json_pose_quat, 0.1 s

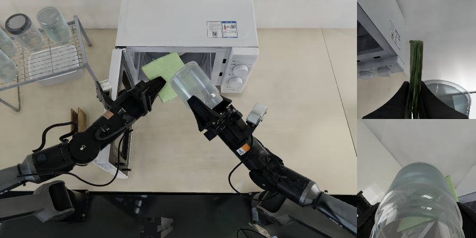R 209 -89 367, 70 66 26, 63 -41 -66, 74. L 250 9 359, 75 -64 -14, -5 -27 96, 7. Camera -47 -48 866, 38 2 -93, 1 -100 -2
{"right": {"position": [0.209, -0.089, 0.367], "rotation": [0.544, -0.606, -0.002, -0.580], "gripper": 0.074}, "left": {"position": [0.250, 0.009, 0.359], "rotation": [0.559, 0.719, 0.231, 0.344], "gripper": 0.007}}

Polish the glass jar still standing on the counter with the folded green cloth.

{"right": {"position": [0.209, -0.090, 0.366], "rotation": [0.698, -0.578, 0.184, -0.381], "gripper": 0.033}, "left": {"gripper": 0.000}}
